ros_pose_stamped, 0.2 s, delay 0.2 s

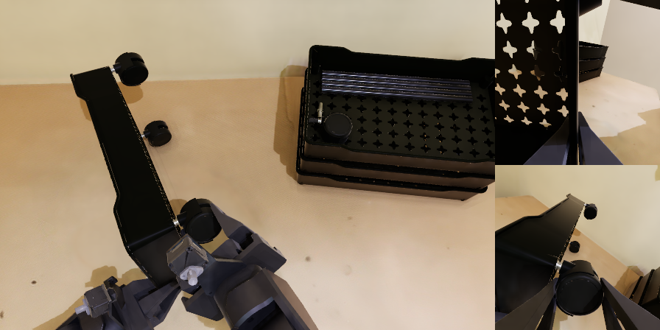R 418 93 241, 81 48 -34, 58 -75 32, 43. L 380 137 112, 57 -82 3, -81 -56 15, 4. Camera 279 36 692, 43 1 -90, 0 -100 -1
right_pose: {position: {x: 0.4181, y: 0.0932, z: 0.2405}, orientation: {x: -0.739, y: -0.351, z: -0.572, w: 0.053}}
right_gripper: {position: 0.0430}
left_pose: {position: {x: 0.3800, y: 0.1366, z: 0.1118}, orientation: {x: 0.639, y: -0.274, z: 0.610, w: 0.380}}
left_gripper: {position: 0.0043}

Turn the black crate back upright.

right_pose: {position: {x: 0.4181, y: 0.0930, z: 0.2401}, orientation: {x: -0.740, y: -0.351, z: -0.572, w: 0.053}}
right_gripper: {position: 0.0556}
left_pose: {position: {x: 0.3791, y: 0.1370, z: 0.1079}, orientation: {x: 0.642, y: -0.277, z: 0.604, w: 0.382}}
left_gripper: {position: 0.0000}
